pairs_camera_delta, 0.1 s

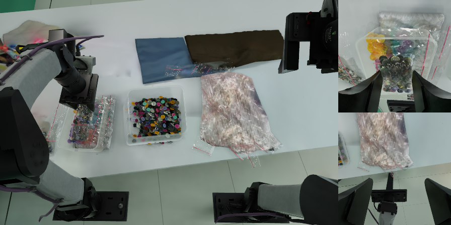R 287 -97 460, 3 -7 100, 100 1 -3, 87. L -272 -20 697, -2 29 96, 100 8 -1, 47. Camera 701, 0 -42 -91

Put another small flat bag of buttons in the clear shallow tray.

R: position x=+0 y=+0 z=+0 | L: position x=+0 y=+5 z=+19 rotation rx=+0.3 ry=+1.8 rz=+0.2 grip=-44
